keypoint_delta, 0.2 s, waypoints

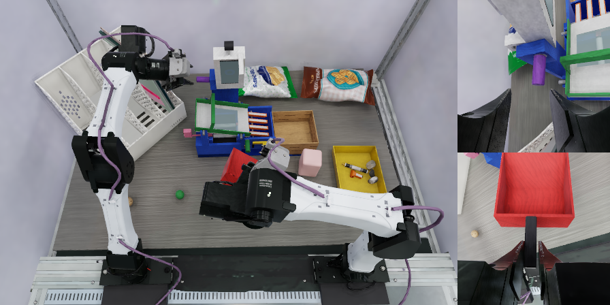R 14 689 282, -2 72 69, 87 36 -35, 14. L -131 693 654, 86 42 28, 4 51 -86, 44. Camera 964, -2 87 49, 100 2 0

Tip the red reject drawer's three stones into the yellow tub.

R478548456508486510487472527 L500500500500502496500498504
